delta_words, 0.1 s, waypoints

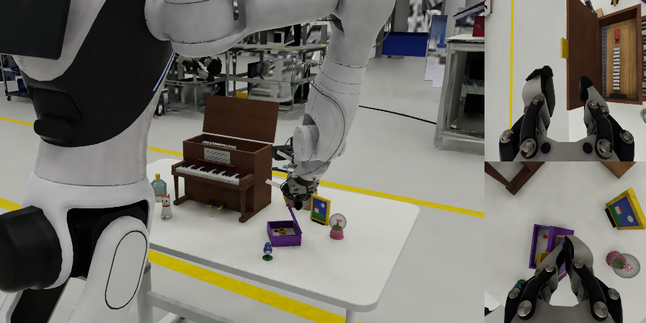R 134 470 1104, -14 82 55, 97 -1 26, 0. L -85 180 1407, 79 61 -5, -44 51 -74, 33. Camera 565, 0 31 95, 100 0 0

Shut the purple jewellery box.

R left 36 down 20 near 4 ccw 1 tipleft 1 L right 0 tipleft 1 open 1
